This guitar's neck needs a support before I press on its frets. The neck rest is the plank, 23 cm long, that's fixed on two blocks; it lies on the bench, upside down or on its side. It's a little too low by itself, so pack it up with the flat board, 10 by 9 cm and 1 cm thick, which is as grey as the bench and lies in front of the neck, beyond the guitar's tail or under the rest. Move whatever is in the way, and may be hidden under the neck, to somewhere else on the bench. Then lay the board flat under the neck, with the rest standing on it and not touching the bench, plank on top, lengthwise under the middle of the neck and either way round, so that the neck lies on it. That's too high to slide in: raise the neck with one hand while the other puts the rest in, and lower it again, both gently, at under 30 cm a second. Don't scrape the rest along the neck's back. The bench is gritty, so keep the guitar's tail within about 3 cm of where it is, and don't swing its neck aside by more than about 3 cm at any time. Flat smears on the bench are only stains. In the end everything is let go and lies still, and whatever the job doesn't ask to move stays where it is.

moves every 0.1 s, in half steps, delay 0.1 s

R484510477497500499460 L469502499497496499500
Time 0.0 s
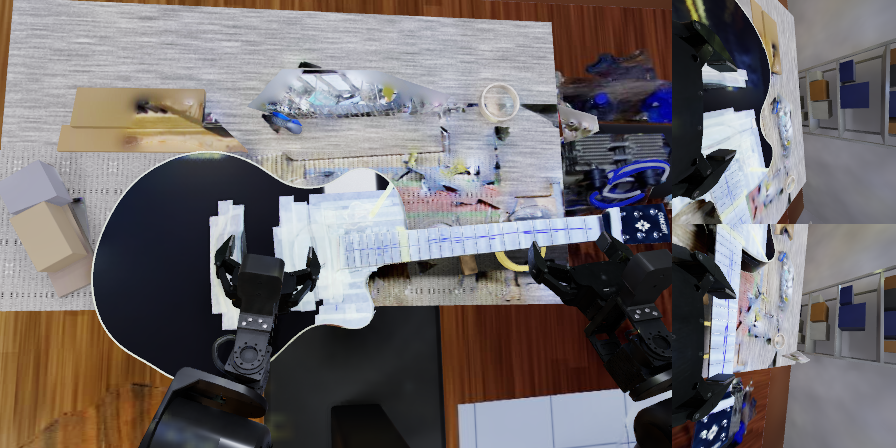C581 R607674274489557581599499514108e625667156 L493674270510557581599502486108e475668156

R468522454496500500460 L439504499497492499500
R457530439494498501460e517464427 L418502499496488500500
R474522460496498500477e528472453 L450502497496492500500
R475526461496496500491 L449500500498492501500e466488497
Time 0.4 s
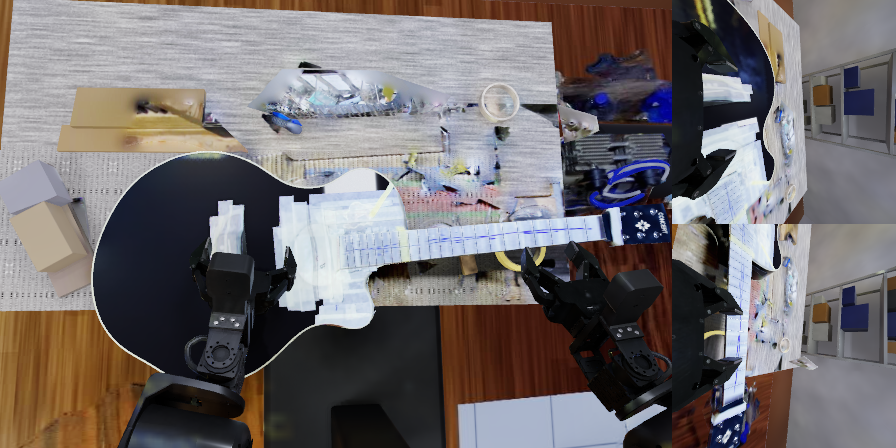C581 R601677266489559580599500513065e626663148 L483675270507560580600501490108e473668156

R467530457496498500500 L439502499497492499500e455482491
R460542444491498501500 L407506497495486503500
R472526465496498500500e530474476 L443502499498492501500
R474534476495496499500e537480492 L451502499497494499500
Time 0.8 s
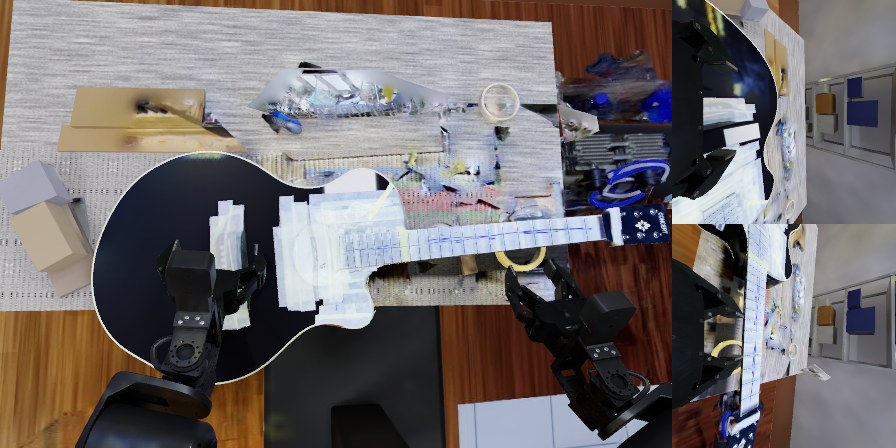C581 R596682259489561579599500514060e629658140 L471675270503561579600500496108e467665155

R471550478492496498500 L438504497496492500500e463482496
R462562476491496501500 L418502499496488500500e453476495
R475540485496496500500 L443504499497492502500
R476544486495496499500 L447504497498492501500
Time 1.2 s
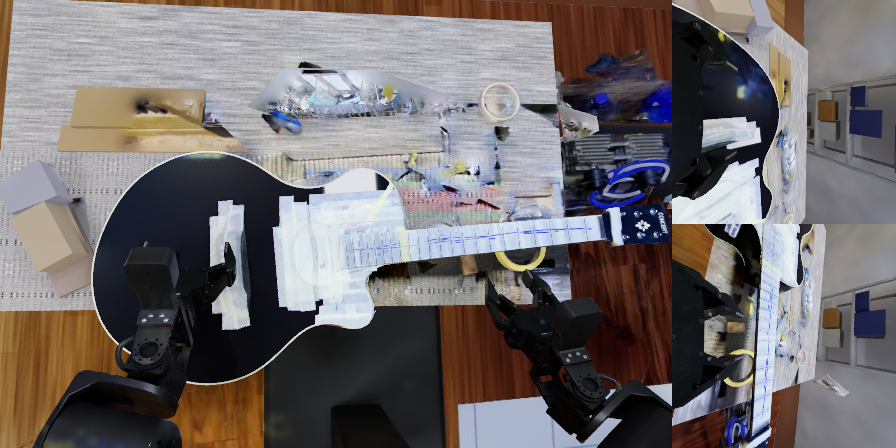C581 R590691255487564576599500516060e633656139 L460676269500563577600500500108e461663155

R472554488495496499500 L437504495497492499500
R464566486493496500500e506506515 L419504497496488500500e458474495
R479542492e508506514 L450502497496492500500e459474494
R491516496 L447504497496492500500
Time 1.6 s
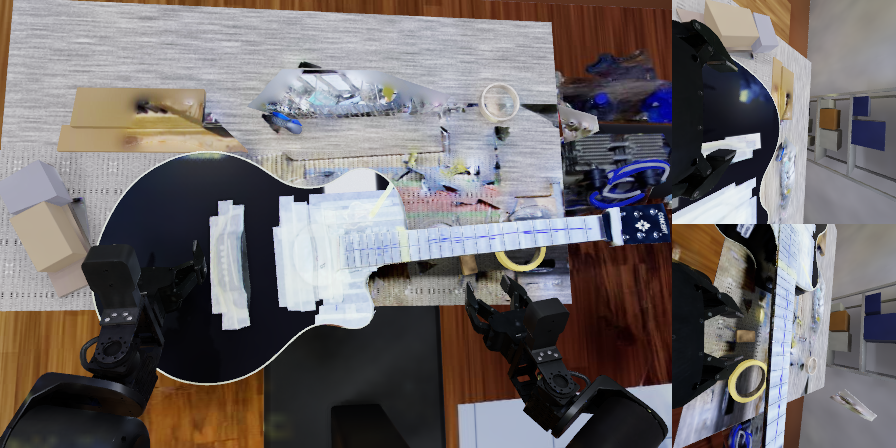C581 R585701253487566574598500518060e634656140 L449676269496565576600499506108e456660154

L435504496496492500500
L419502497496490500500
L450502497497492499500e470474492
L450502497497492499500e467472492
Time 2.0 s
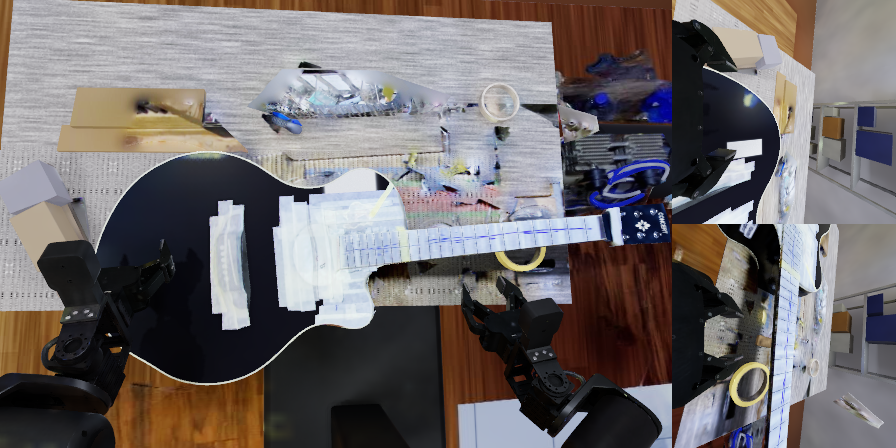C581 R585702253486567573598500518060e634656140 L436676269492567574599499512108e450655154

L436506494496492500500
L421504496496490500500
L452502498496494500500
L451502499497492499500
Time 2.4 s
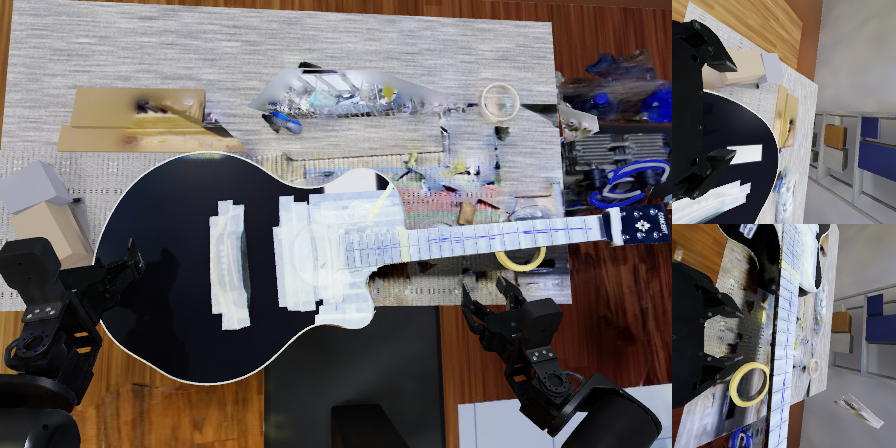C581 R585702253486567573598500518060e634656140 L426678268489569572599499516108e445651154

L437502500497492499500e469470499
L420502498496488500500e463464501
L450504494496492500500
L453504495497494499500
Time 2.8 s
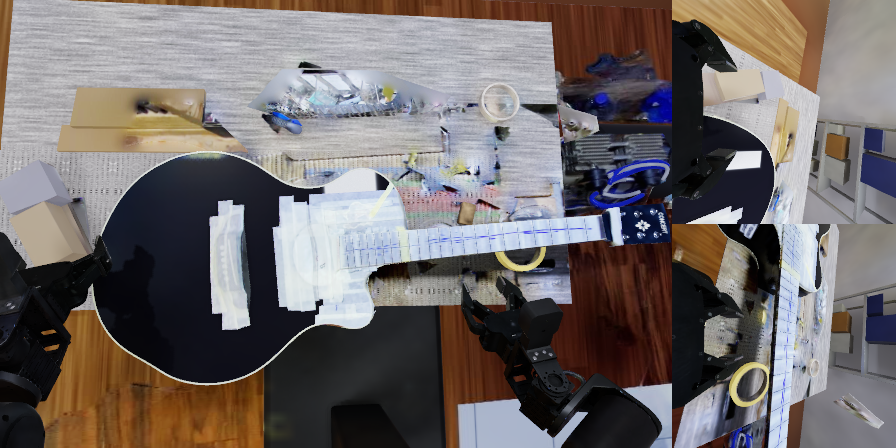C581 R585702253486567573598500518060e635656140 L414678267485571569598499522108e440647155

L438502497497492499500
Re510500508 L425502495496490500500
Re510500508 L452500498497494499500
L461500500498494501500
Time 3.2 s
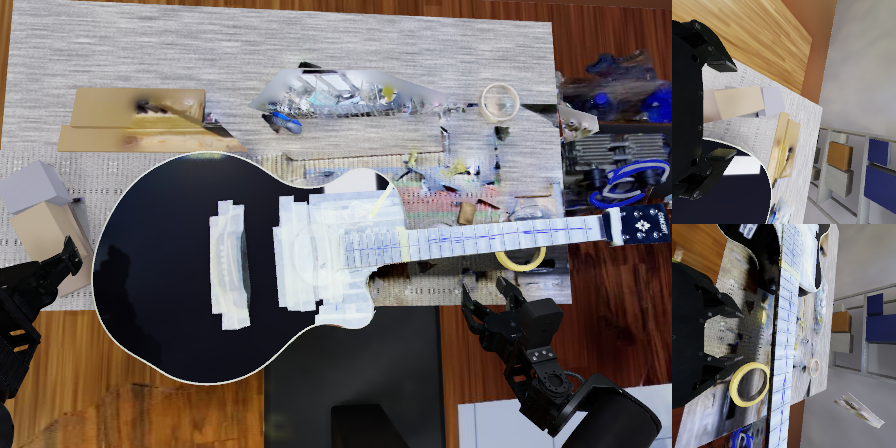C581 R585702253486567573598500518060e635656141 L403679267482573566596499527108e437643156

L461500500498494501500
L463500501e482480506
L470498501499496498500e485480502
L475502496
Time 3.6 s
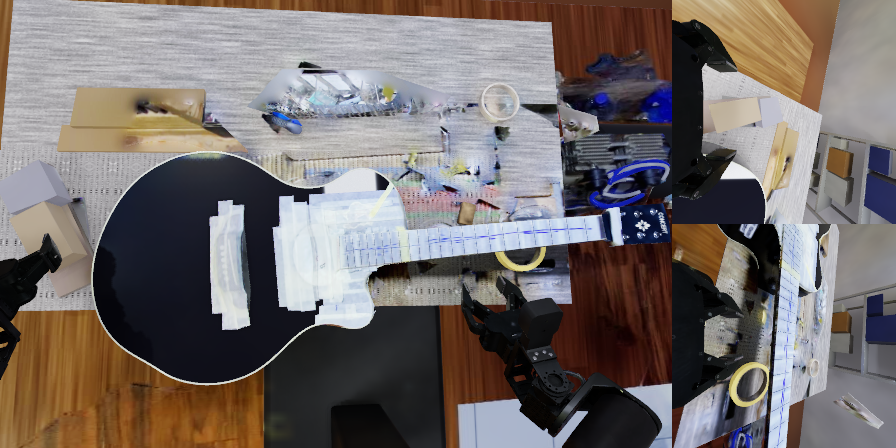C581 R585702253486567573598500518060e636656141 L397679267480573565596499530108e434641158

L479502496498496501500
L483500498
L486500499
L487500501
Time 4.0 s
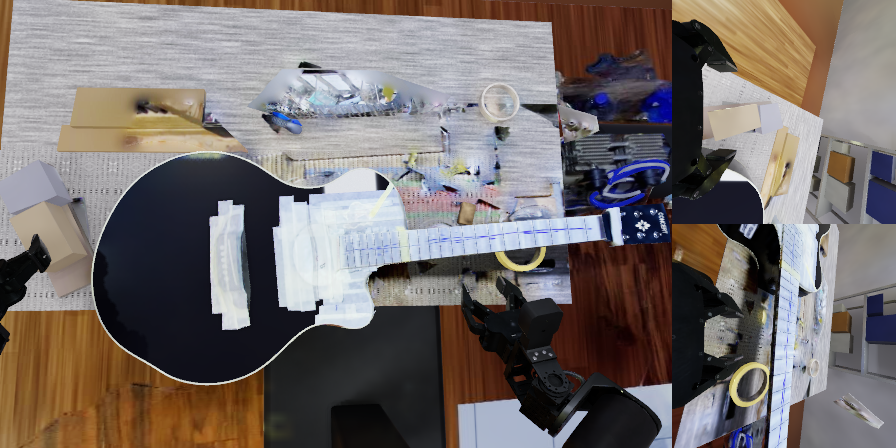C581 R585702253486567573598500518060e636656141 L393679266479574564595500531108e433639158

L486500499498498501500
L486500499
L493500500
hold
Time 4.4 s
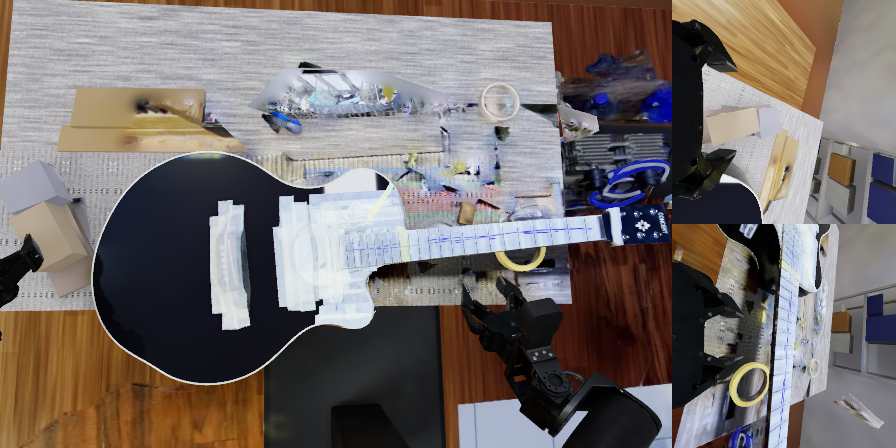C581 R585702253486567573598500518060e636656141 L391679266478574563595500532108e432638159

hold
hold
R529502502500500500540 L506512506500494500485
R559504502500500500540 L512526512500488500485
R580508502498500497537 L518534515501488497488
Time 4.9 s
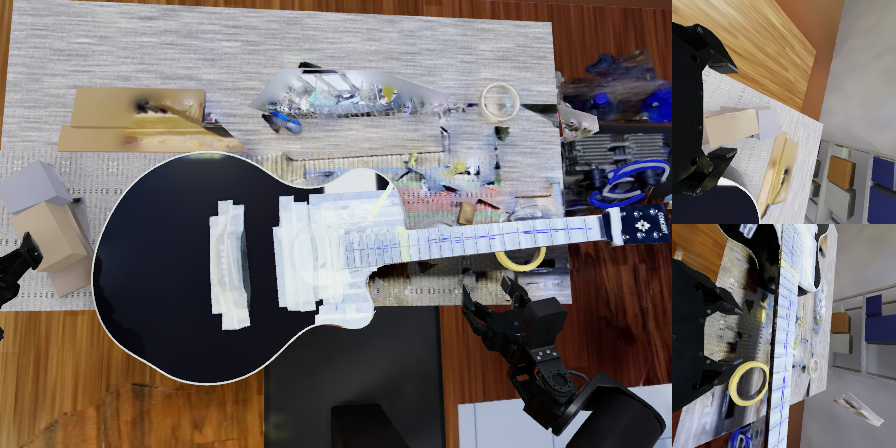C581 R587702253485566573598501519079e637654141 L390681267476574562594501535100e433640160

R577514513501502497519 L519534517501488497500
R572518523503504498507 L516534516501488497500
R564520522 L518532515501490497500
R539512512 L511518510502494499500
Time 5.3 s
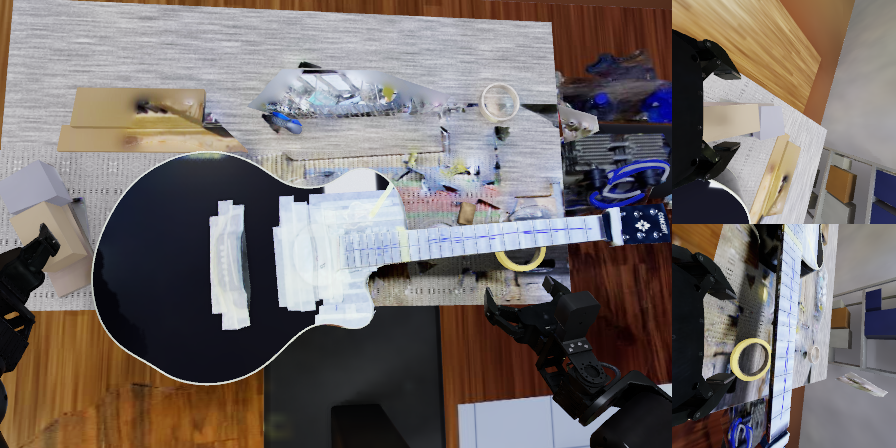C581 R601704256486566574598501518107e643650139 L393688269471575560590500543093e436646163

R526510517502502499500 L510514508502494499500
R520512523503502501500 L507514508500494500500
R524512525504504500500 L510516508500496500500
R519510521 L507512508500496500500
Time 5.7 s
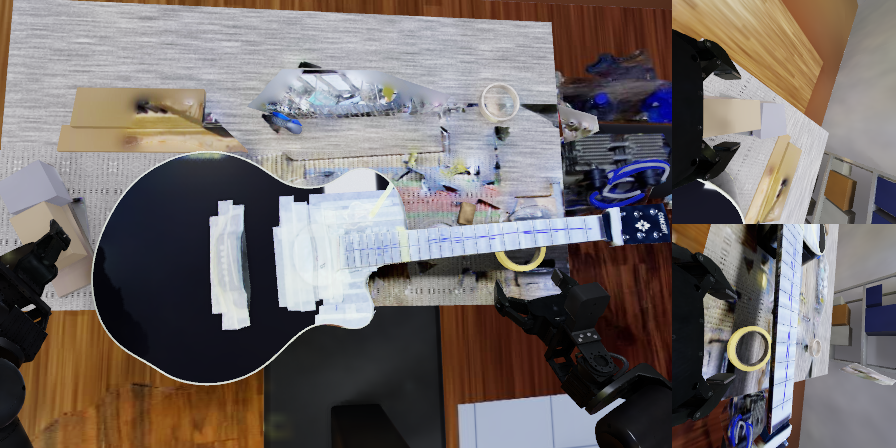C581 R606707260487565575599500517107e644651141 L395691271468574559588500547093e439649164

R515508517 L505510504500496500500
R511506514 L505508504
R512504512503502501500 L504508502502496499500
R511504510 L504506502
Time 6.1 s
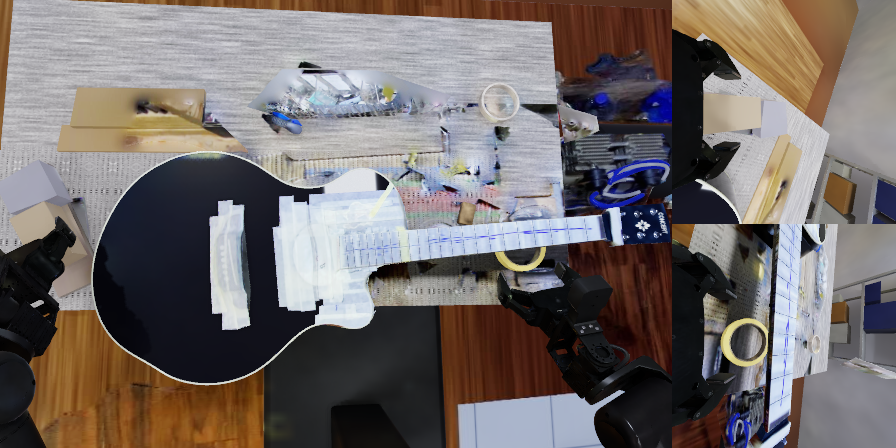C581 R609709263488564576599500516107e644652143 L396693271467574558587500549093e440651165

R511504510 L504506502
R509504511 L502506503500498500500
R508504509 L502506503
R506502506 L503504501
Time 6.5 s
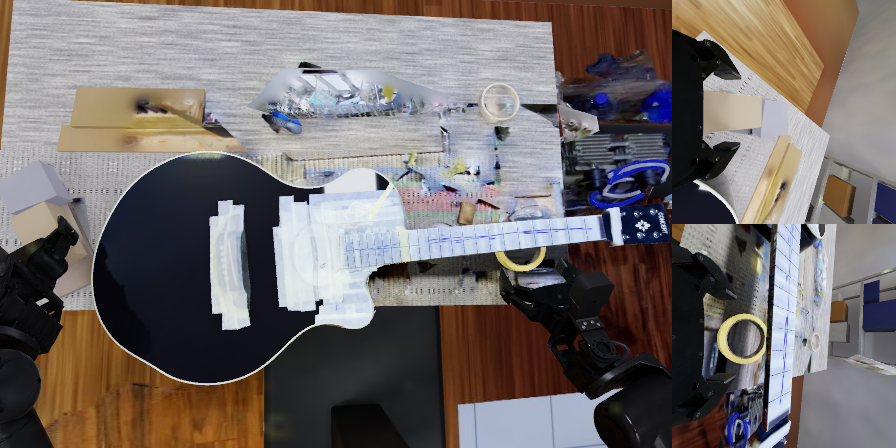C581 R610710264488563576599500515107e644653144 L396694272466574558586500550093e441652166

R504498502 L500500500
hold
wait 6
R497518523 L494514510
R493536548 L488528523
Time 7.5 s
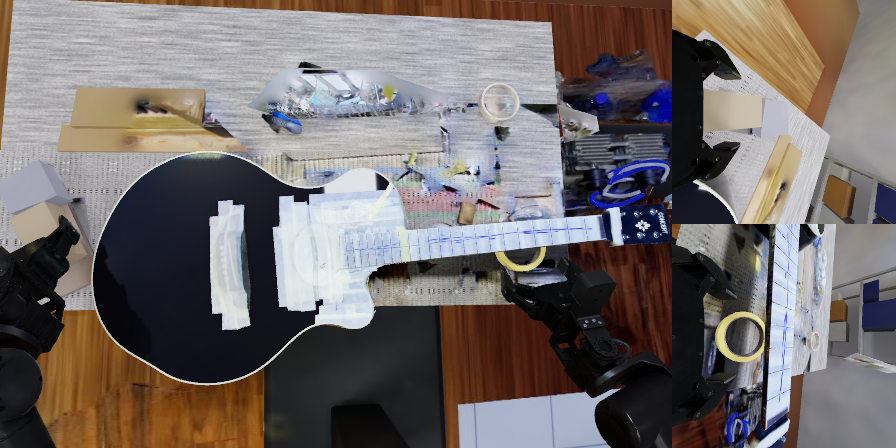C581 R611710265488563576599500515107e644653145 L396694272466574558586500551093e441652166

R494528545 L491526519
R493516539 L490528522
R495514538 L486534527
R495508526 L492524518
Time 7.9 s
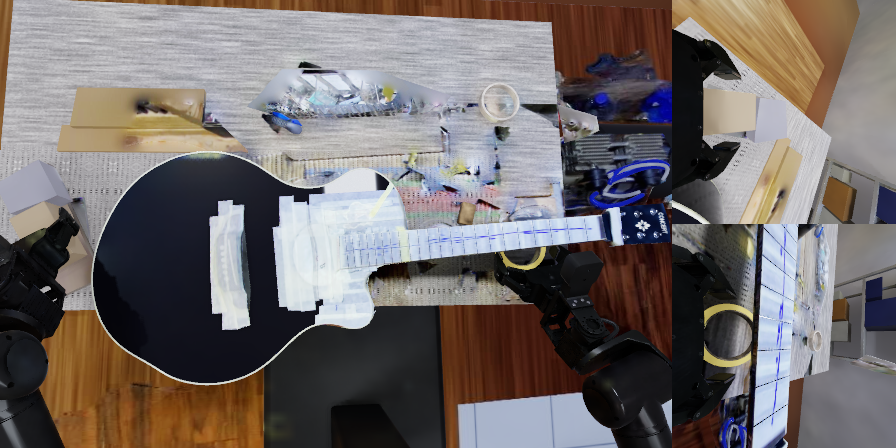C581 R610715273488564576599500515107e642658152 L393700277466574558586500551093e440652169

R497500511 L499508505
R497500502502500499473 L499498503500500500460
R498500501502500499473 L499500503500500500460
R498502501500500500478 L500500500500500500460
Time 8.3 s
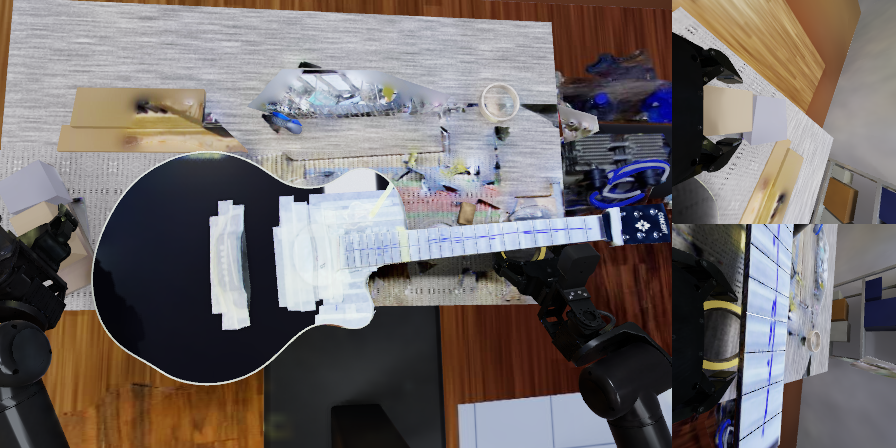C581 R610716276488563577599500515098e642659154 L393702278466574558586500551074e440652171

R500502500500500500486 L501504497499502498476
R500502500500500500486 L502508496497500499479
R500502500500500500486 L502508496497500499479
L502508496497500499479
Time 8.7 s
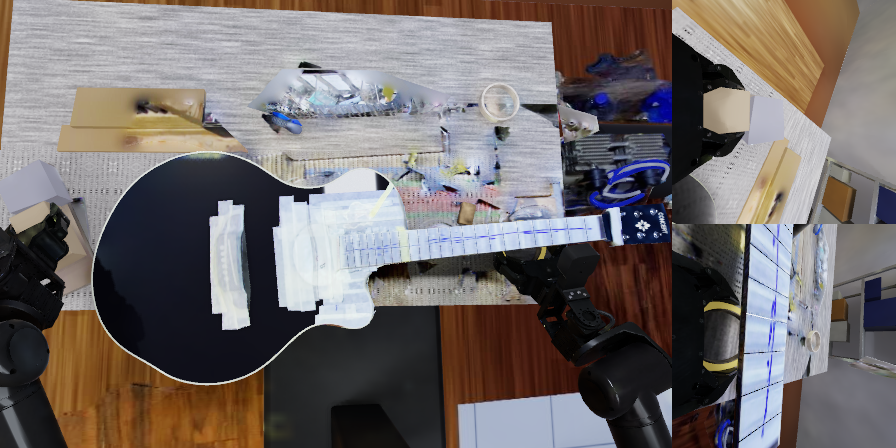C581 R610716276488563577599500515095e642659154 L392701279466574558586500551062e440651172

L502508496
L502508496
R501486474 L501488497
R503472447 L500470496
R506468439 L497460499
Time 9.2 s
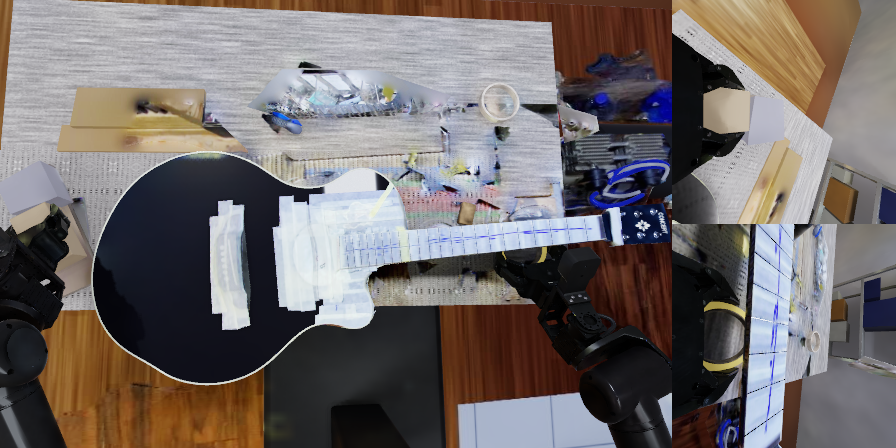C581 R610714273488563577599500515095e642658151 L393701278467575557586500551061e439651172

R505470437 L493440509
R503470433 L492426514506500503490
R503474433 L493426516506500503490
R495450452 L495410515506500503490
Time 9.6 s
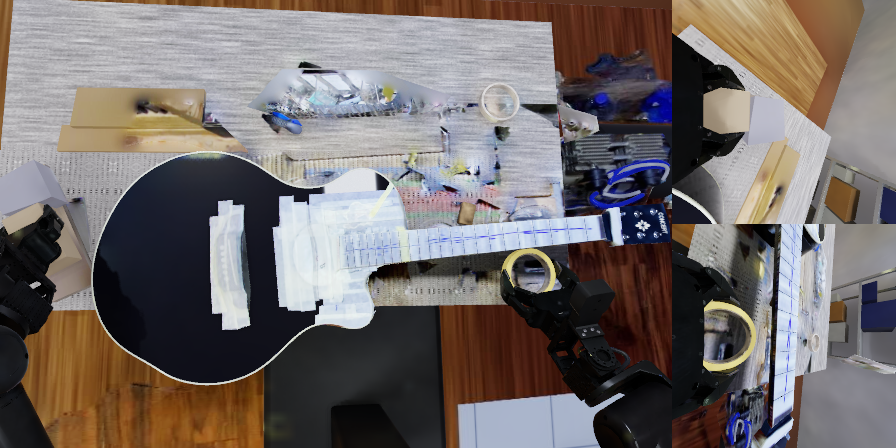C581 R610708260488563577599500515095e644650140 L393693277467576556586500551061e438650173

R487424466 L500392516
R479400484 L501374521506500503490
R477396493 L501374521506500503490
R473404514 L496414516508500502490e471466510
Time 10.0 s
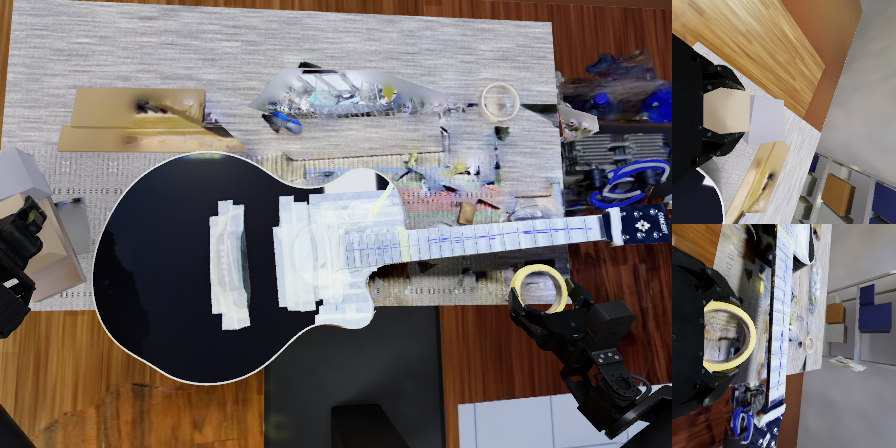C581 R607694253488564576599500515095e644645135 L395676278467577555587501550061e436648178

R473418530 L491458512508498502490e471464482
R483446531 L492494498
R486470548505500501490
R481490562 L496486505e483476487
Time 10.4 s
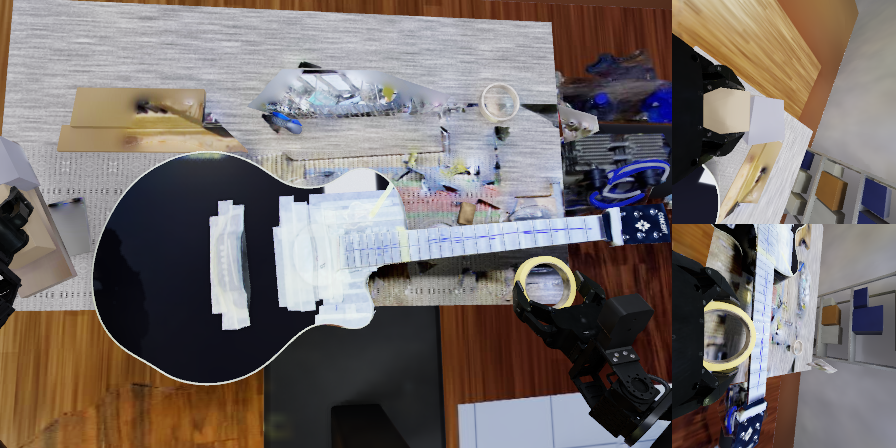C581 R602683257488564576599500515095e641653142 L395670279467575557586500550061e432643178

R477488572 L497484506e481472483
R475488573e489544592 L496492500
R475492573e494534592
R477492567 L501496502
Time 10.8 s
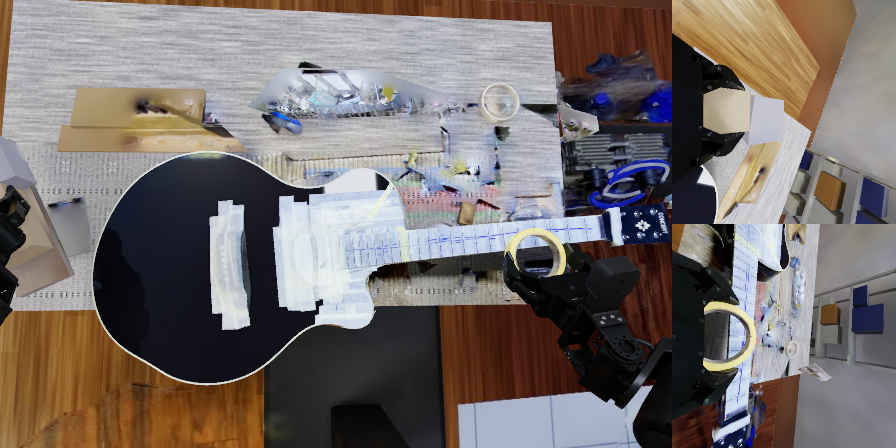C581 R599683270488564576599501515095e637663157 L394669279466575557586500551061e431641176

R484492544 L499496503e486478488
R486492536 L499496503e485476486
R487496533e507504543
R487494533e510500541 L502504499
